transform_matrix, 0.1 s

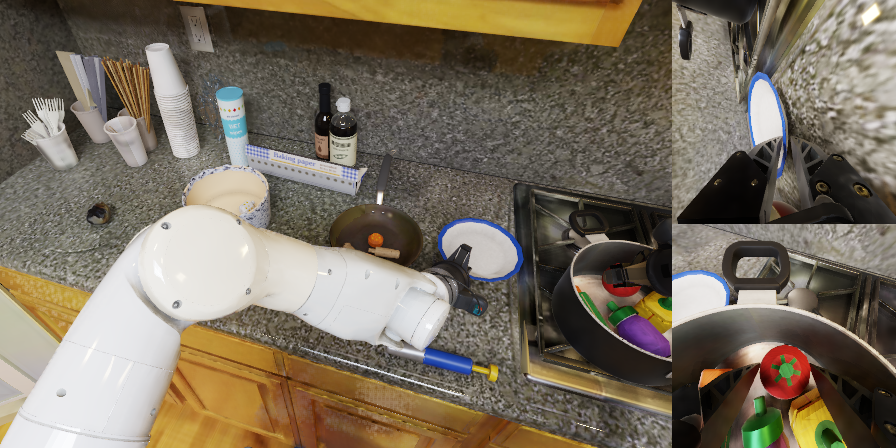R 607 -440 93, 49 12 -86, 25 -97 1, 58. L 610 -163 27, 72 -38 -57, -51 27 -82, 10. Camera 87 -15 668, 68 15 -72, 21 -98 0
right matrix: 0.833 0.253 0.492 0.607 0.222 -0.968 0.121 -0.440 0.507 0.008 -0.862 0.093; gripper: 0.058
left matrix: -0.469 -0.505 0.725 0.610 -0.883 0.270 -0.384 -0.163 -0.002 -0.820 -0.573 0.027; gripper: 0.010

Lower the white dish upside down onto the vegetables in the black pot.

right matrix: 0.834 0.253 0.490 0.607 0.219 -0.967 0.126 -0.438 0.506 0.002 -0.862 0.076; gripper: 0.018
left matrix: -0.468 -0.499 0.729 0.612 -0.884 0.270 -0.382 -0.161 -0.006 -0.823 -0.567 0.028; gripper: 0.000
